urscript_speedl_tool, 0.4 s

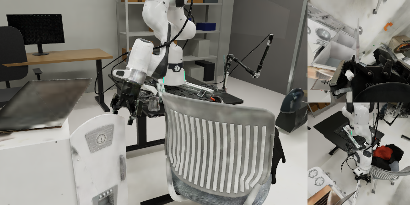R -130 431 931, -28 90 -34, 77 0 -64, 88. Camera 639, 0 35 94, 100 0 0

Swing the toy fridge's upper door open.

speedl(in_tool([0.012, 0.029, -0.005, -0.04, 0.05, -0.08]), a=5)
rq_move(0)
